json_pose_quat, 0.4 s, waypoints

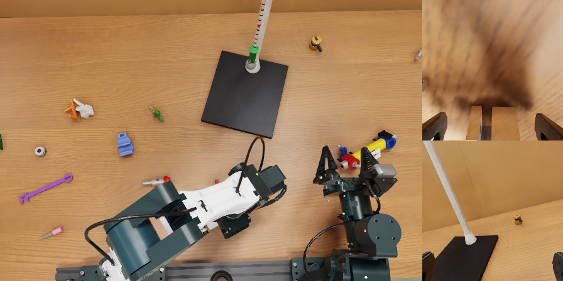R 243 -248 210, 100 3 0, 2 -96 -27, 93. L 141 16 20, -9 23 -97, -89 -45 -2, 69. Camera 34 43 928, 32 -1 -95, -3 -100 0
{"right": {"position": [0.243, -0.248, 0.210], "rotation": [0.106, -0.703, 0.088, -0.698], "gripper": 0.093}, "left": {"position": [0.141, 0.016, 0.020], "rotation": [0.074, -0.846, 0.518, 0.101], "gripper": 0.069}}

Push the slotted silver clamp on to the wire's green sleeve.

{"left": {"position": [0.137, 0.022, 0.018], "rotation": [0.071, -0.845, 0.517, 0.115], "gripper": 0.068}}
